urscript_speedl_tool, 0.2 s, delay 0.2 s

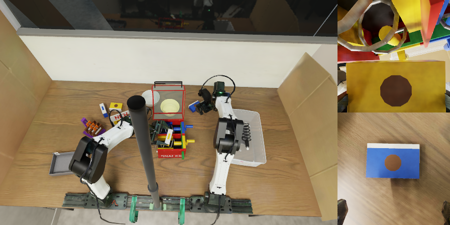R 226 929 640, -28 87 40, 82 1 57, 91. L 11 849 398, 87 49 -12, 24 -21 95, 76. Camera 1008, 2 84 54, 100 -2 0

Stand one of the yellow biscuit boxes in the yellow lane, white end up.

speedl(in_tool([0.000, 0.000, 0.000, 0.00, 0.00, 0.00]), a=5) # right
rq_move(1) # right
speedl(in_tool([0.000, -0.023, 0.007, 0.00, 0.00, 0.00]), a=5) # left
rq_move(158) # left
